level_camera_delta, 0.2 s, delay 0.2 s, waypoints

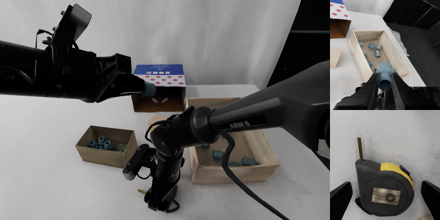R -6 459 224, -7 100 2, 39 1 92, 96. L -59 158 262, 69 47 54, 72 -53 -45, 18. Camera 482, -1 63 77, 100 1 0

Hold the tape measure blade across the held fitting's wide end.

R500501500501499502431 L500500500501500500482
